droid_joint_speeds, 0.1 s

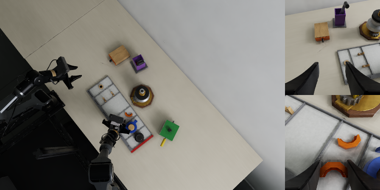R joints 55 110 -37 49 -21 -28, 255 -28 26, 53 31 -79, 50 -87 0, 43. L joints 10 44 -31 -25 39 36, 229 284 227, 73 -14 -67, -20 -98 -1, 45. Camera 278 -204 1387, 12 16 -98, 79 -61 0

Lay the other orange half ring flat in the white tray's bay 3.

[0.00, -0.01, 0.00, -0.01, 0.01, -0.01, 0.62, 0.00, 0.00, 0.00, 0.00, 0.00, 0.00, 0.54]
